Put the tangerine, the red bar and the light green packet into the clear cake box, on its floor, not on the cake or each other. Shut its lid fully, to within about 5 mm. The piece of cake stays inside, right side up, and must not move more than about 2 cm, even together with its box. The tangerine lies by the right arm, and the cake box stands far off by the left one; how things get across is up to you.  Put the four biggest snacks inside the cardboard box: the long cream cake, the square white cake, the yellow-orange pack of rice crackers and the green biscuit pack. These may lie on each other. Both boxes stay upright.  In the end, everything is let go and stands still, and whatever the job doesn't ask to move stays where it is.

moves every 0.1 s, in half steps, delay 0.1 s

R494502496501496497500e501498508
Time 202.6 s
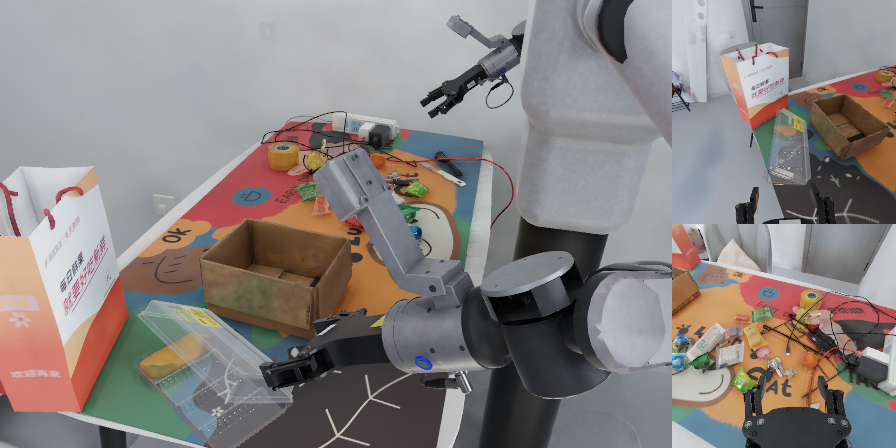C530 R554606556419558492491501600070e653578495 L491599353435556551564503577071e610575347

R476508483504486494500e503492531
R457520465508472488500e504484561
R446534448512460480500e501472585
R449546434514452475500e497462604
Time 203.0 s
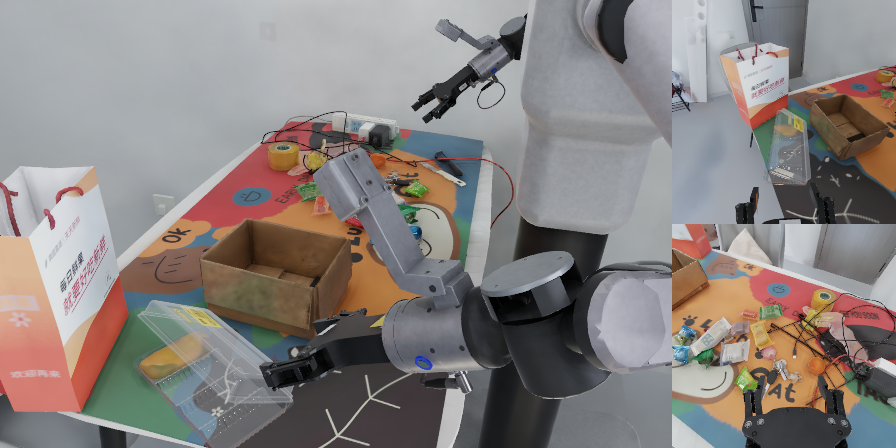C530 R547609550425564482475497597070e652575506 L491599353435556551564503577071e610575347

R460558423518448469500e490450613
R481570422519444465500e482442616
R504574426519444465500e474436611
R525574441521450466500e468436596
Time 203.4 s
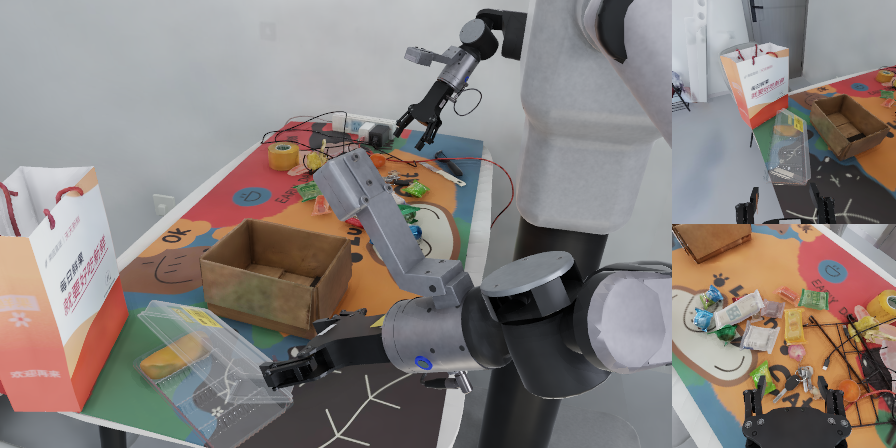C530 R542620536447579469445496583070e650567524 L491599353435556551564503577071e610575347

R537566456518458469500e470440578
R538550471514468475500e471452558
R529532487509480484500e481468535
R513516495503492492500e491486516
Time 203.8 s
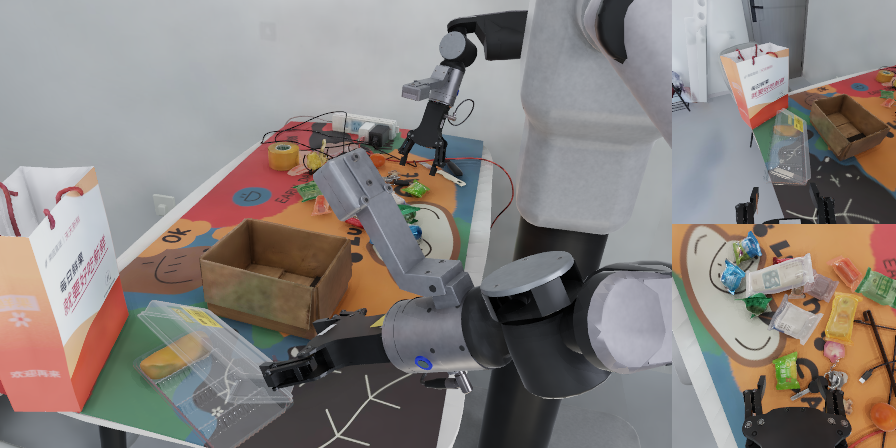C530 R548631529471590468424499565070e645557538 L491599353435556551564503577071e610575347

R504506500
hold
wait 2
R498512501502502499494
R496524500502504499494
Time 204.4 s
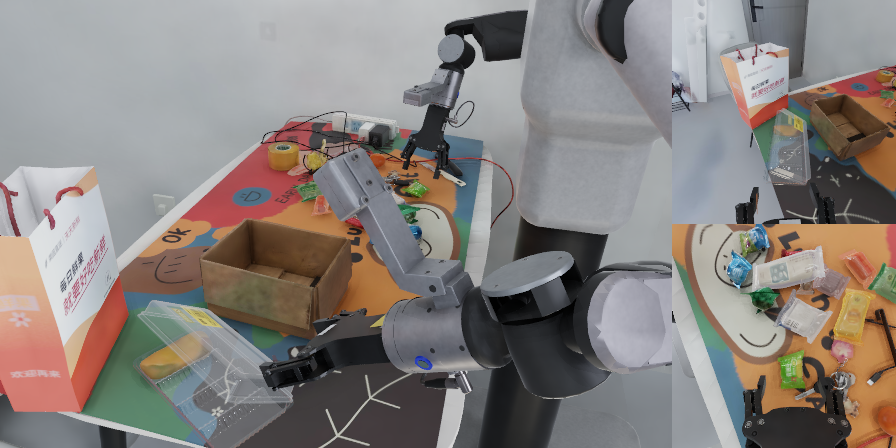C530 R549634528474591469423500564069e644555540 L491599353435556551564503577071e610575347

R497526497500504500491
R494526496500502500494e493496509
R495528493e489496511
R498528494
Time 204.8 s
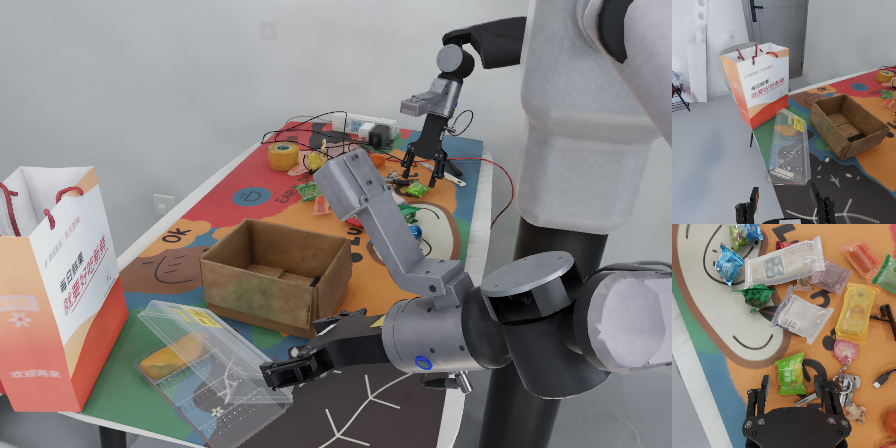C530 R548638528473591470425500566061e643556540 L491599353435556551564503577071e610575347

R496528495
R494528496
R494520496
R495510498498500501494
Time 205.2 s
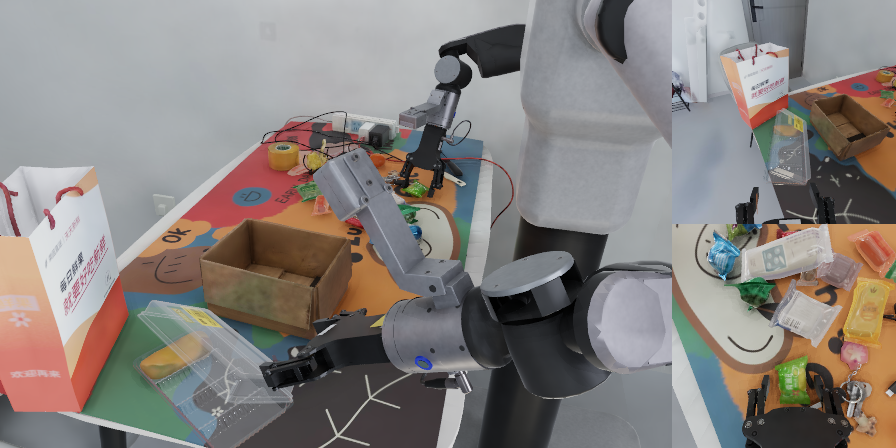C530 R548644527474592469424500565060e641557541 L491599353435556551564503577071e610575347

R496502500499500503494
R497500499501500502487
R499500498500500500487
R501500497500500500487
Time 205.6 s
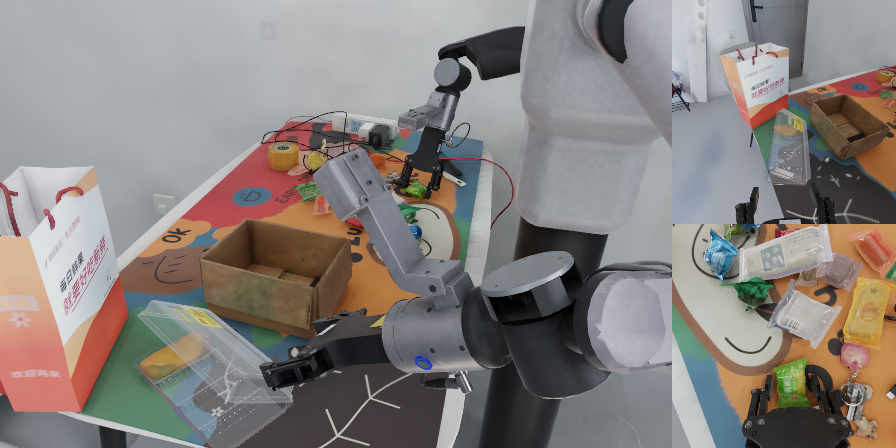C530 R547645527473591469424500565049e641558541 L491599353435556551564503577071e610575347

R501500497500500500487
R499500498500500500487
R499500498500500500487
R499500498500500500487
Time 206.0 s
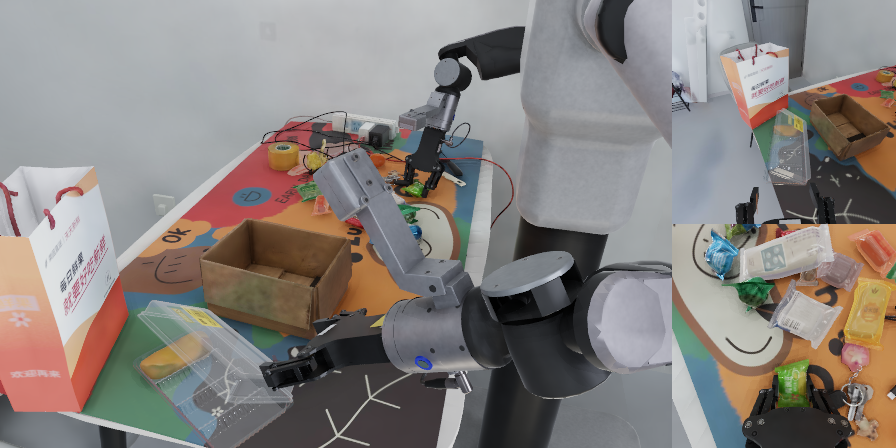C530 R547645527473591469424500565032e641558541 L491599353435556551564503577071e610575347

R499500498500500500487
R499500498498500501487
R499500498498500501494
R500500500500500500494
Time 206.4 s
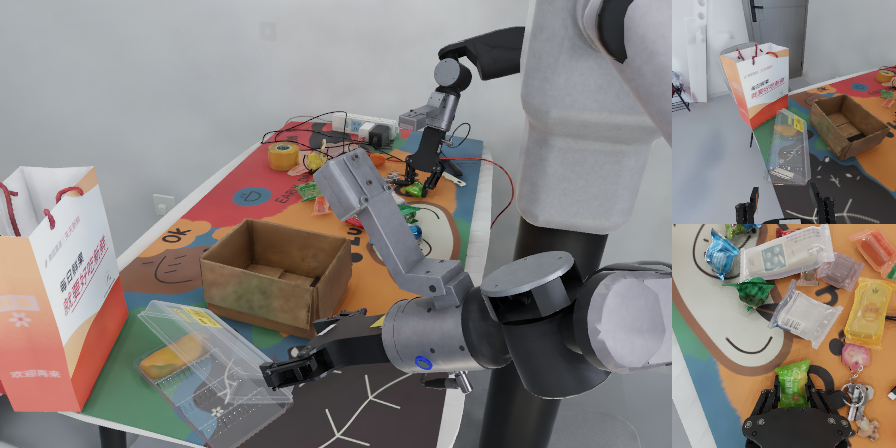C530 R547645527473591469424500565029e641557541 L491599353435556551564503577071e610575347

R499464498500500500494
R499428498500500500504
R469420475496504501500
R441430452494510502500
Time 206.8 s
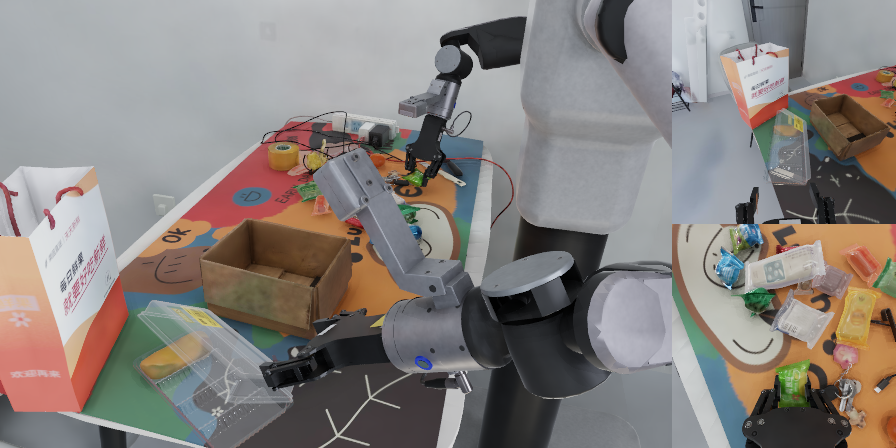C530 R546635525473591469426501567029e640556542 L491599353435556551564503577071e610575347

R421428440493510505500
R417424440493508505500e439516525
R418424442493508505500e432520524
R416424442494508507500
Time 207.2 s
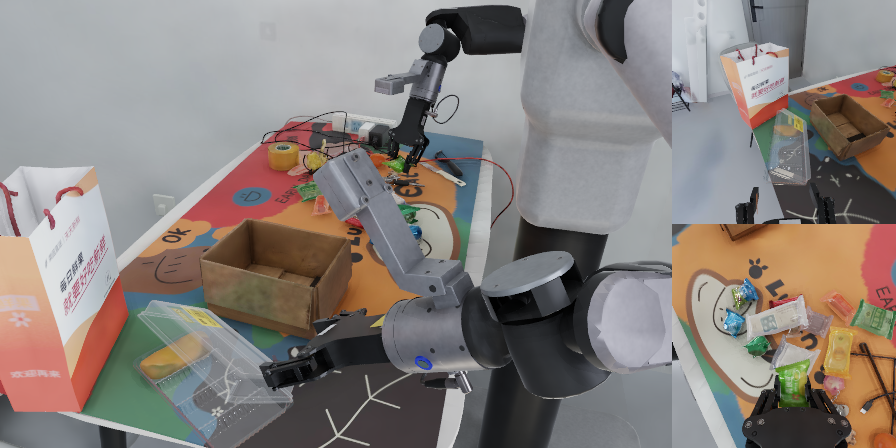C530 R532622513471590466432505573029e631559545 L491599353435556551564503577071e610575347

R443450464496504506500
R473476485
R495494498
hold
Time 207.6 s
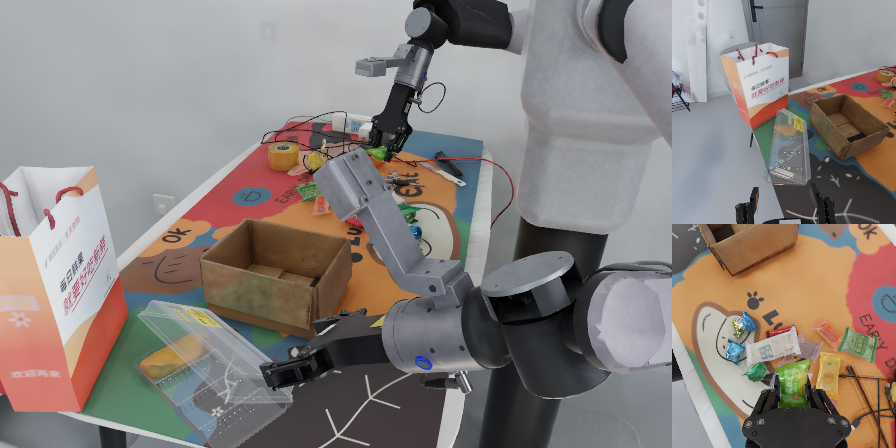C530 R525615509468588466433504574029e624562547 L491599353435556551564503577071e610575347

hold
R495502498498502501500e499508496
R474512495494506502500e485524489
R447528486491508504500e465546481
R422538470489508504500e442562471
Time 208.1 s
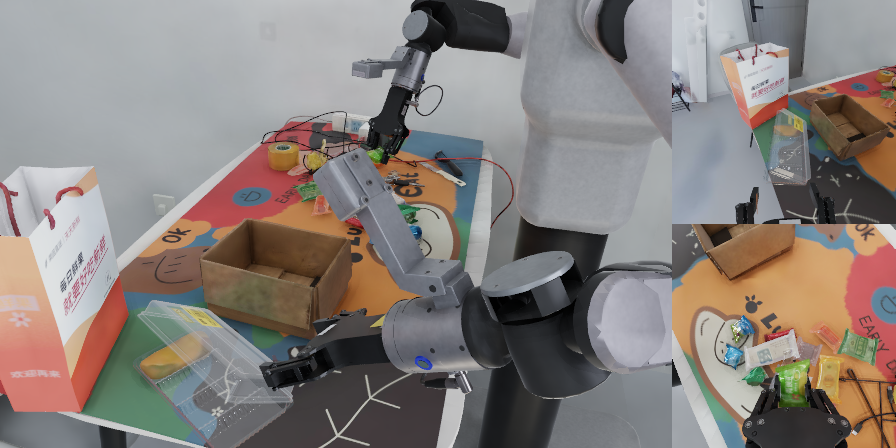C530 R522617508466587464435506576029e621565545 L491599353435556551564503577071e610575347

R402540445488504507500e417568463
R386536421488498507500e396564458
R378528399490492508500e378552455
R375516387497486508500e368536452
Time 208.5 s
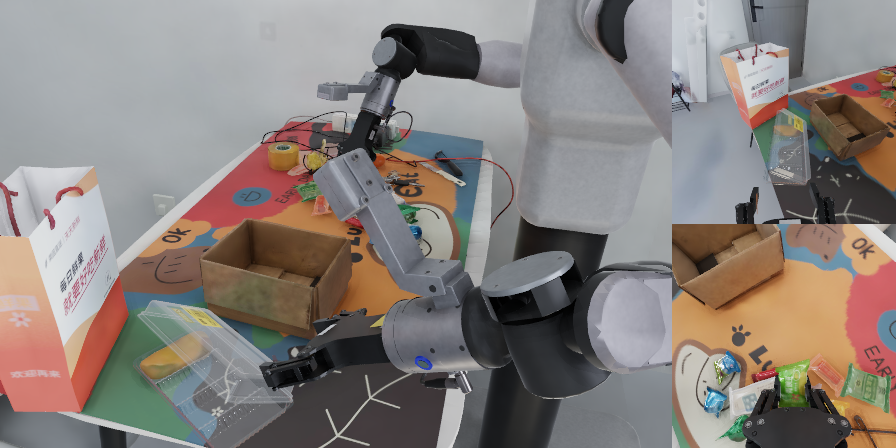C530 R503626497463583459436510576029e606577538 L491599353435556551564503577071e610575347

R386504385504480509500e369518454
R402494394508480510500e383504457
R426490417508484510500e408494467
R452490448507490506500e443492479
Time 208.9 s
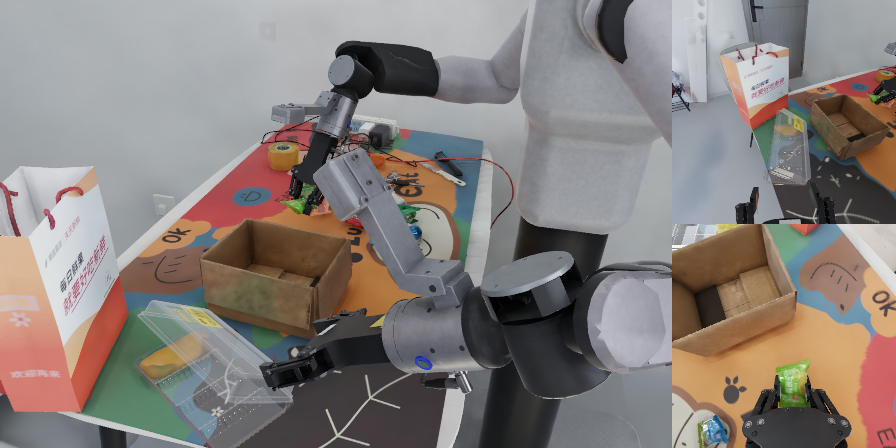C530 R483628476464583457427504569029e584581530 L491599353435556551564503577071e610575347

R479494478e473496491
R492496495
hold
hold
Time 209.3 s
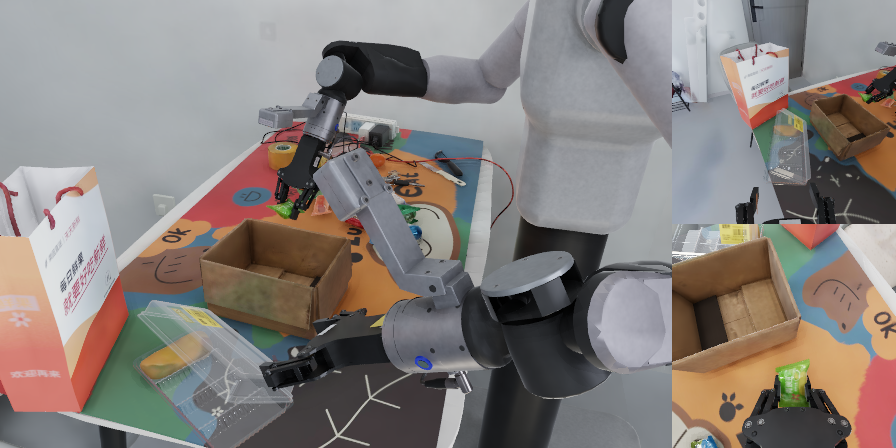C530 R479627472464583457425502566029e577580528 L491599353435556551564503577071e610575347

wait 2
R500512500
R500524500
R502534499
R504534499
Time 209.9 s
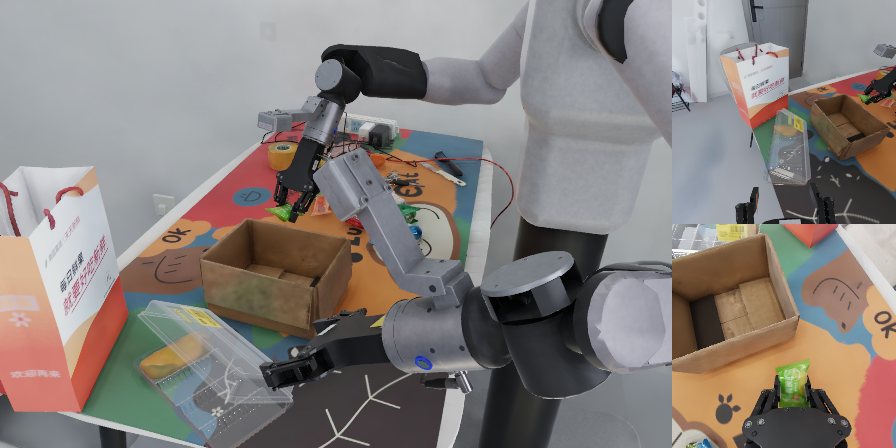C530 R478631472464583458425501566029e578581527 L491599353435556551564503577071e610575347

R504534499
R504534499
R504534499
R504534499
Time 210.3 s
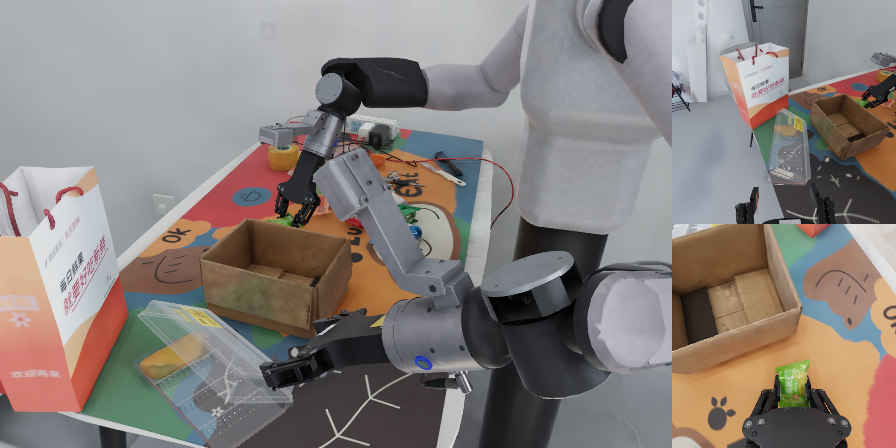C530 R478636472464583458425501566029e578582526 L491599353435556551564503577071e610575347

R504534499
R504534499
R504522499499500498514
R502510499499500498513
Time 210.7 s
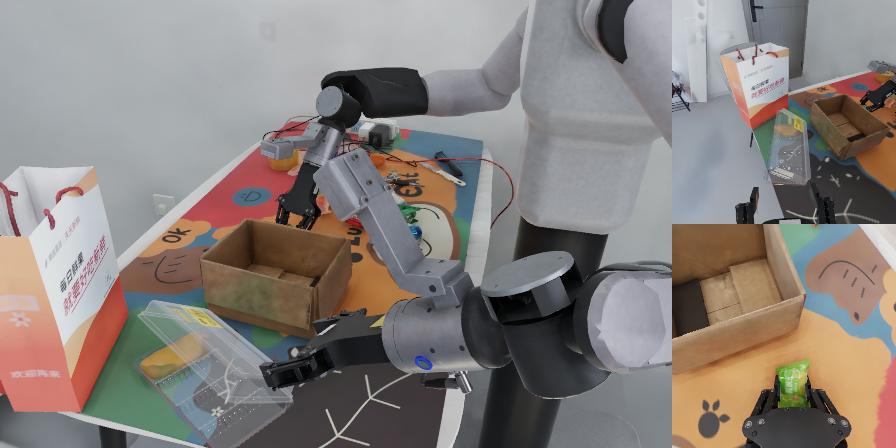C530 R478642472464583458425501567030e579583524 L491599353435556551564503577071e610575347

R501502497500500500509
hold
hold
hold
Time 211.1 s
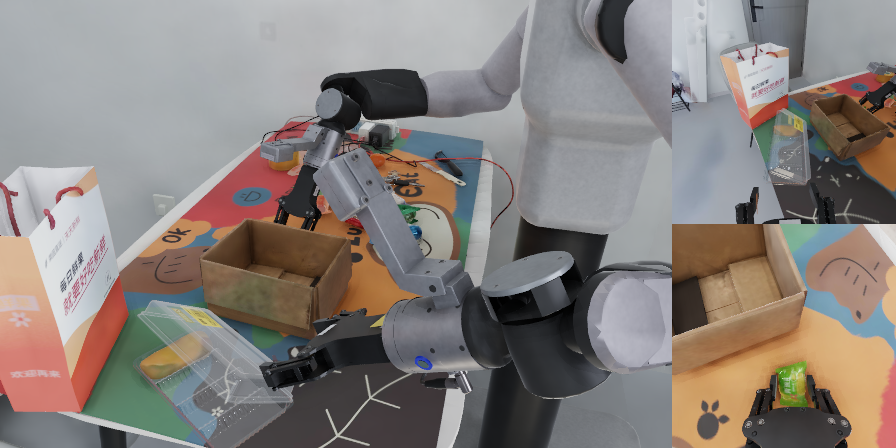C530 R479642472464583458425502567040e579583524 L491599353435556551564503577071e610575347

hold
R502460499
R500416500
R493412503499498503514
R491434505500500504514
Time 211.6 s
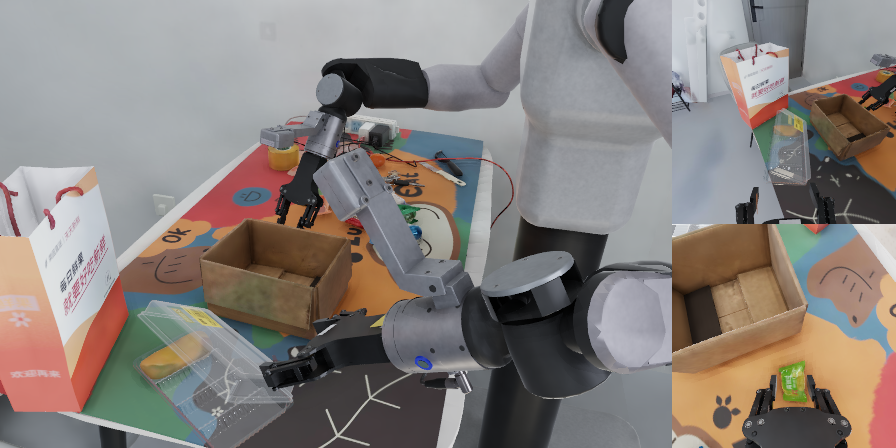C530 R479631471465583457425502566045e578581526 L491599353435556551564503577071e610575347

R498444505501500502523
R498436501498500501516
R523430527507488506509
R553428555515476511500
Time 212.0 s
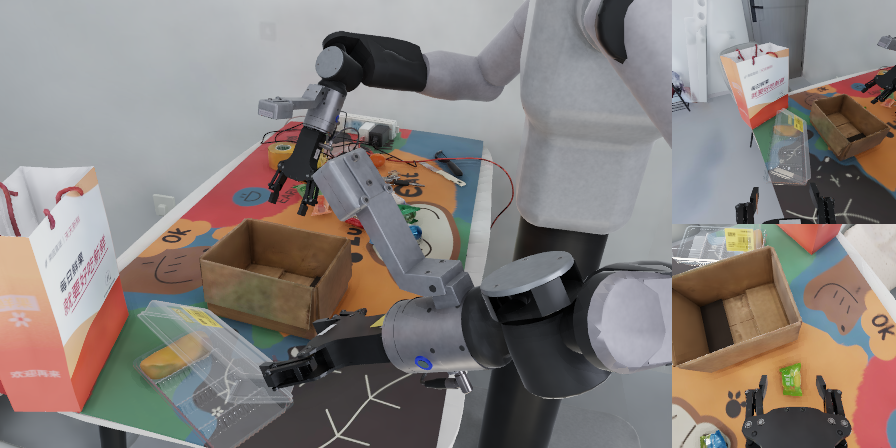C530 R480622471465583457424502565067e577577530 L491599353435556551564503577071e610575347

R566430573520470512500
R568430572520470512500
R539456547512484508500
R512484519503496503500
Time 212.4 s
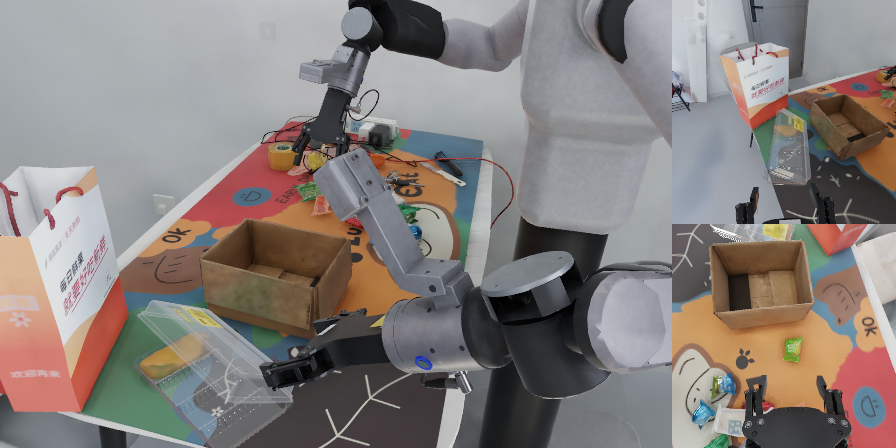C530 R492609483467585459413490549067e584567543 L491599353435556551564503577071e610575347

hold
hold
hold
R501500502502496499500e499494503
R505506502507490502500e497486508
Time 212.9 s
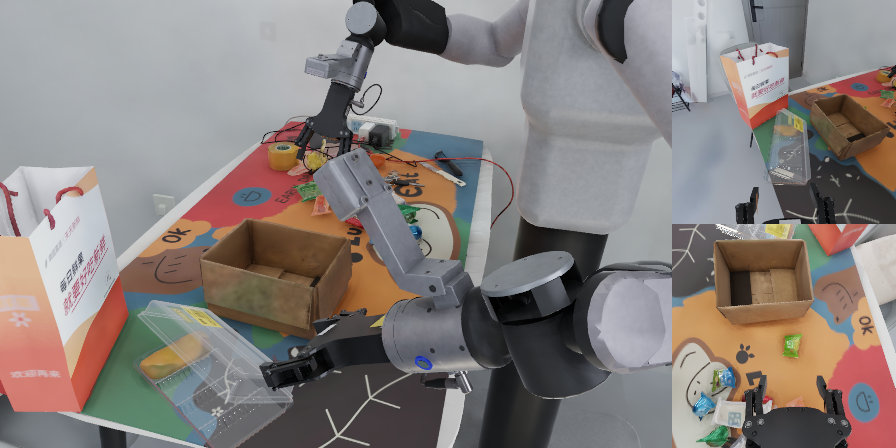C530 R493608484467585459413489548067e586565545 L491599353435556551564503577071e610575347

R508516503512480504500e495476515
R515524507517472504500e493466520
R524534519520466503500e492456524
R533542530523460500500e495448526
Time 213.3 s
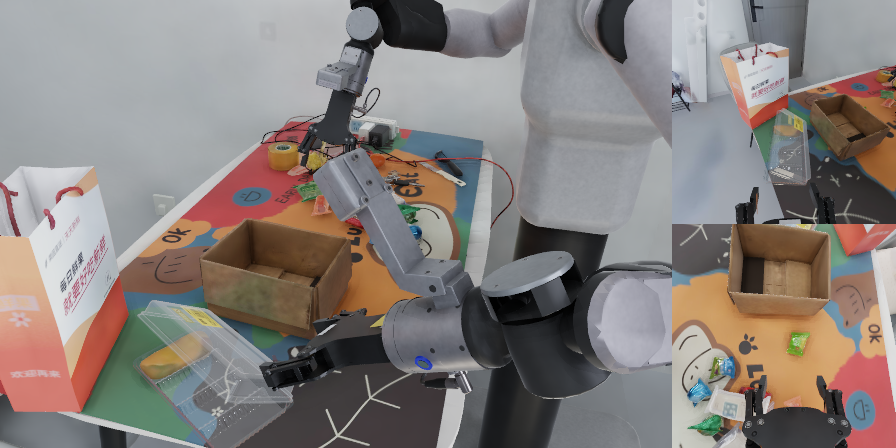C530 R496612484472588461407484532067e585561548 L491599353435556551564503577071e610575347

R542548544525458497500e497442527
R549548556524458495500e502440527
R559550570523460493500e508438527
R565548580522462490500e513440523
